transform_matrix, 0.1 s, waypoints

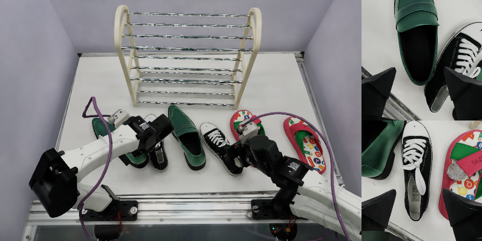R 189 -153 106, 70 41 -59, 50 -87 -1, 88. L 206 220 119, 45 48 -75, 74 -67 1, 87. Camera -169 48 948, 50 0 -87, -1 -100 0
right matrix: 0.512 0.501 0.698 0.189 0.289 -0.865 0.409 -0.153 0.809 -0.008 -0.588 0.106; gripper: 0.088
left matrix: 0.496 0.743 0.449 0.206 0.564 -0.669 0.483 0.220 0.660 0.013 -0.751 0.119; gripper: 0.087

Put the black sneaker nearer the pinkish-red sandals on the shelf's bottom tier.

right matrix: 0.462 0.534 0.708 0.190 0.288 -0.845 0.450 -0.143 0.839 -0.004 -0.545 0.110
left matrix: 0.488 0.753 0.441 0.204 0.565 -0.658 0.498 0.222 0.666 0.006 -0.746 0.126
